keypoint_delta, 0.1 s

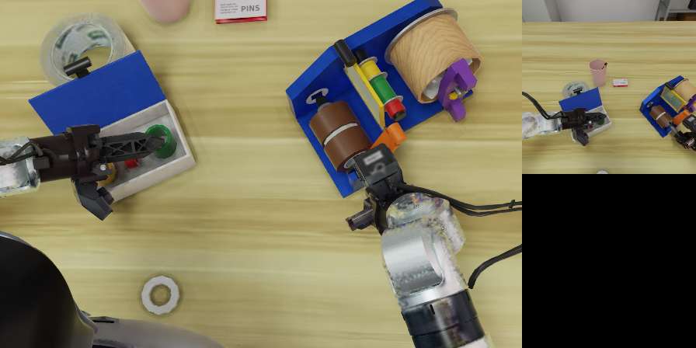R 15 836 232, -22 88 42, -89 -1 -45, 20. L -237 787 298, 87 42 27, 50 -78 -37, 0. Camera 877, -14 94 31, 99 14 0

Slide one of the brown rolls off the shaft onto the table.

R501491501480498493516499511 L500500500500500500500500500
